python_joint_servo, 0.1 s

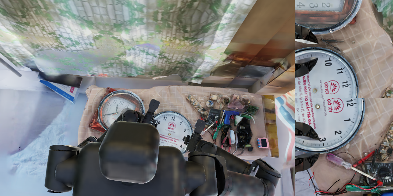R joints 11 -66 44 -121 -104 7 -56, 203 -296 71, 18 -7 -98, -36 -93 0, 30. L joints -11 2 -39 -93 73 70 71, 299 -56 85, 22 -10 -97, -35 -94 2, 34. Camera 2 -45 1420, 32 1 -95, 6 -100 1
right.servo_j([0.191, -1.160, 0.777, -2.106, -1.816, 0.125, -0.978])
right.gripper.move(0.030)
left.servo_j([-0.188, 0.034, -0.686, -1.615, 1.271, 1.226, 1.236])
left.gripper.move(0.034)

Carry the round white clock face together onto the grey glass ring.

right.servo_j([0.209, -1.183, 0.775, -2.115, -1.815, 0.109, -0.963])
right.gripper.move(0.031)
left.servo_j([-0.226, 0.056, -0.740, -1.576, 1.305, 1.183, 1.242])
left.gripper.move(0.033)
